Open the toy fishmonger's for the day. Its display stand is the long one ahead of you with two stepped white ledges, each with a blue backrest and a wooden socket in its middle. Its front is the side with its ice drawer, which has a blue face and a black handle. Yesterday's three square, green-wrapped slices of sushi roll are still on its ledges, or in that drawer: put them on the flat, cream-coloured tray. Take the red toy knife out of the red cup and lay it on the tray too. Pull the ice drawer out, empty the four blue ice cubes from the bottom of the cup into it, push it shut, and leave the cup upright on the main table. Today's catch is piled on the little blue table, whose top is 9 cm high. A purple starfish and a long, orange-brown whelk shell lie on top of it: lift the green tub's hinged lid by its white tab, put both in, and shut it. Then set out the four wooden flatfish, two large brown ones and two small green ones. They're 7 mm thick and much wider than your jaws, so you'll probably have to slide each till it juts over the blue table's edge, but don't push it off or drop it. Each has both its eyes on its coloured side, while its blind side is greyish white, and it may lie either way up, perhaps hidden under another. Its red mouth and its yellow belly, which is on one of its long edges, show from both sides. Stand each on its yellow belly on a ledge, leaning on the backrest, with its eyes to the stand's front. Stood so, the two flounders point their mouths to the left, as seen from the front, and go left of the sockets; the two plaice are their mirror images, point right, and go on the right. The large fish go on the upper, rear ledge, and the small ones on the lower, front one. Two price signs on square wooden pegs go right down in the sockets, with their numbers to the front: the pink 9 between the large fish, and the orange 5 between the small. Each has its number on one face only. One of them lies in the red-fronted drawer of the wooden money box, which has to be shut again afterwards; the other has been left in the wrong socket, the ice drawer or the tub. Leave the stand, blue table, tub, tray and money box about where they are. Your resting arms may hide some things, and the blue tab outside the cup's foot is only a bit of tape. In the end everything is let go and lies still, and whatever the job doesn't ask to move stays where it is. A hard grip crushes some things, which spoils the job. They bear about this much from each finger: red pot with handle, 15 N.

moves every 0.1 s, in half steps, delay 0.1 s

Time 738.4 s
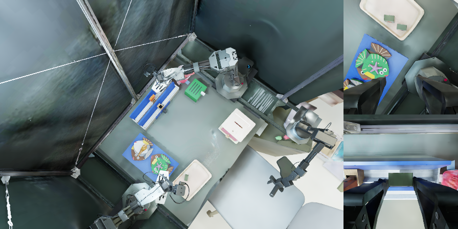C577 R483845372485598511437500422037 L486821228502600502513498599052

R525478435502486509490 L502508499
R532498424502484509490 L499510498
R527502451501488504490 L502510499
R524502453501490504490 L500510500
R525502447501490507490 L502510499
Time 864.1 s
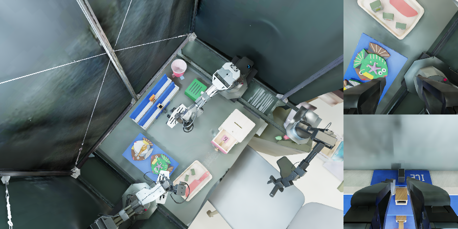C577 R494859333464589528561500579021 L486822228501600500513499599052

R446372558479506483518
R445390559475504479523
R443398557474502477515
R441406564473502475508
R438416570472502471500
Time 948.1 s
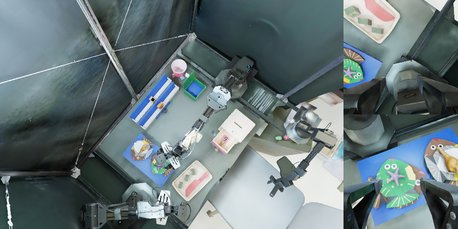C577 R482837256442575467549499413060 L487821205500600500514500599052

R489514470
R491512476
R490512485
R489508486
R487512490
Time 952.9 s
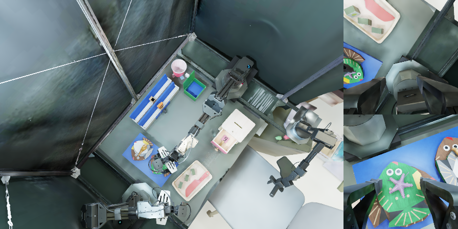C577 R478846251443575466549498413060 L487821205500600500514500599052

hold
hold
hold
R502496499
hold
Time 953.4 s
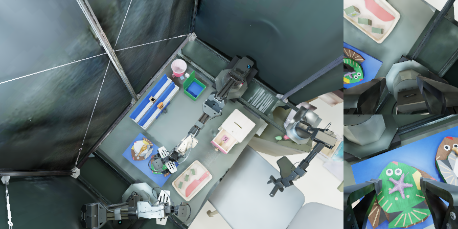C577 R478847251443575467549499413060 L487821205500600500514500599052

R502494499
R500494500
R500492500
R502492499
R500494500
R500494500
R502492499
R500490500
R502492499
R502490499
R500488497
R500490500
R500490500
R500488497
R499488498
R502490499
R500486497
R500486497
R500488500
R500488497
R500488497
R500486497
R502490499
R500490500
R499488498
R499486498
R502488499
R502488496
R504490492
R505494493
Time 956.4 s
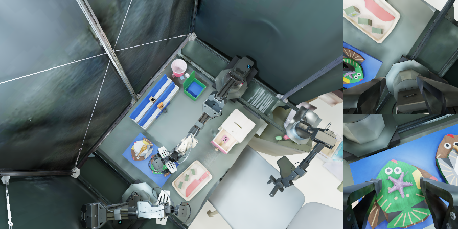C577 R478848251443575467549499413060 L487821205500600500514500599052

R505500493500498500500
R505508493
R505510496
R503516495
R502518496
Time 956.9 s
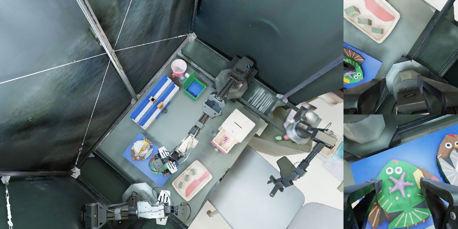C577 R478848251443575467549498413060 L487821205500600500514500599052

R505522496
R506524498
R503522498
R500500500
R500500500500500500500
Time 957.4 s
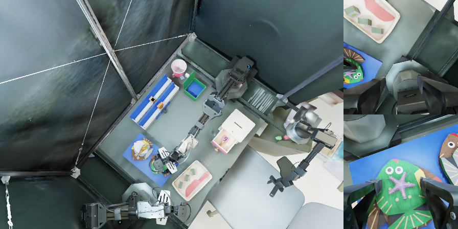C577 R478850250442574466550499413060 L487821205500600500514500599052

hold
hold
R498504501500500500495
R498504501500500500495
R500500503500500500492
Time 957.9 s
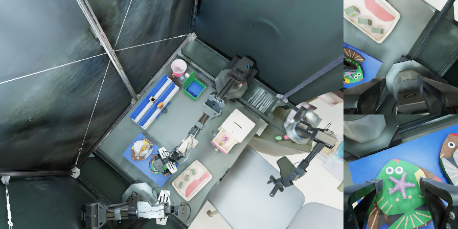C577 R478850250442574466550499413057 L487821205500600500514500599052

R500500503500500500492
R501504502502500499492
R502504503502502499492
R502502503502500499492
R500502503502500499492
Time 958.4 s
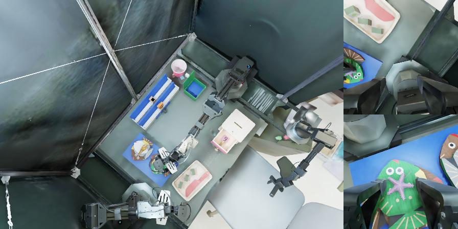C577 R478850250442574466550499413045 L487821205500600500514500599052

R501504504502500499492
R501502504502500499495
R501502504502500499495
R501502504502500499506
R501504504
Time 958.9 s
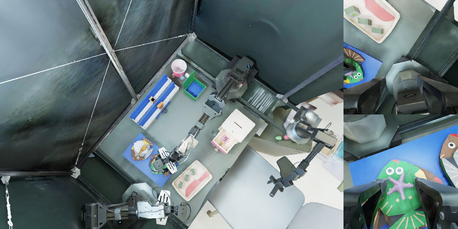C577 R478850250442574466550499413043 L487821205500600500514500599052

R501504504
R501504504
R501504504
hold
R500506503
hold
R501502504
R501502504
hold
R501504504
R501504504
R501504504
R500502503
hold
R501504502
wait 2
R500504503
hold
R501478502
R500458500
R501424502
R501402502494502502500
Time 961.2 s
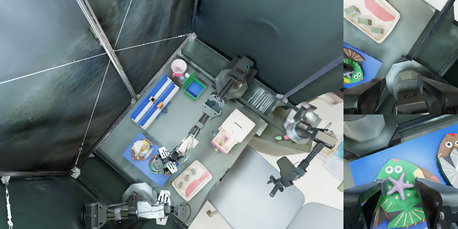C577 R479847251443576468549500413044 L487821205500600500514500599052

R509426528496506501500
R513446556497508500500
R513462559498508501500
R514472566497510500500
R521480572499510498500
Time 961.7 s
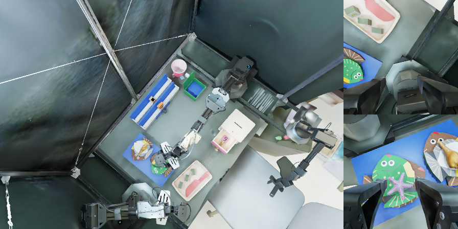C577 R482841259444578471546500411044 L487821205500600500514500599052

R528476577499510498500
R516478556497508500500
R518482555497508500500
R521488565499508498500
R528488575498510497500
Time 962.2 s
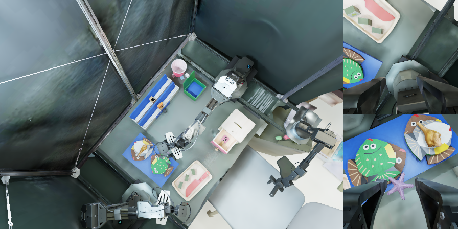C577 R488840272445580475540499408044 L487821205500600500514500599052

R518486555499508498500
R519490556499508498500
R525498564500508497500
R528498575499510496500
R517494558499508498500
